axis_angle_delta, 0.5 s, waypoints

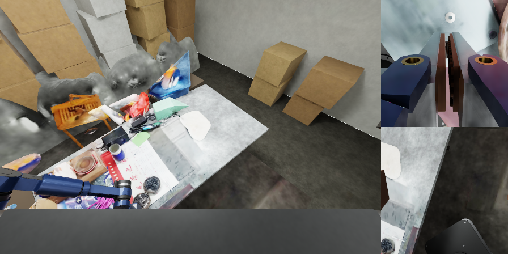R 249 -508 739, 57 -1 -82, -51 -79 -34, 75. L 166 277 44, -1 0 -100, 99 15 -1, 2. Base. Camera 23 1 1049, 63 0 -78, 0 -100 0

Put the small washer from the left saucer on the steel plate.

right position: 0.0 0.0 0.0; rotation: -0.28 0.56 -0.78 0.1
left position: -0.4 0.0 -1.9; rotation: 0.08 -0.87 0.49 0.2; gripper: 0.0
base: 0.0 0.0 0.0
